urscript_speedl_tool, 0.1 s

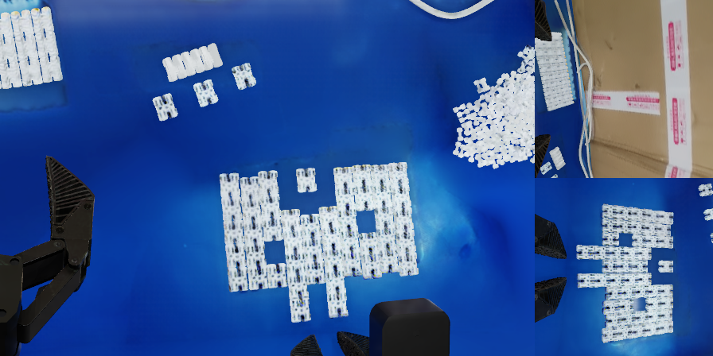R 231 829 -37, -3 91 42, 100 0 9, 23. L -62 646 108, 1 58 82, 100 1 -2, 95. Camera 847, 21 97 13, 98 -21 0

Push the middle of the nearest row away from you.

speedl(in_tool([0.035, -0.006, 0.015, 0.00, 0.00, 0.00]), a=5) # right
rq_move(195) # right
speedl(in_tool([0.000, 0.000, 0.000, 0.00, 0.00, 0.00]), a=5) # left
rq_move(0) # left
